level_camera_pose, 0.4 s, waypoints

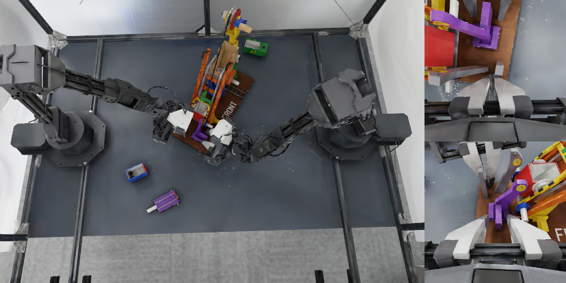R -35 933 308, -74 50 45, 52 0 86, 31. L -136 947 347, 34 94 -8, -38 6 -92, 1. Camera 968, -1 95 30, 100 1 0
R491733327426550545552500586031 L466737337534594492462506408001

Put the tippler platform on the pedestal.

R491733327426550545552501586027
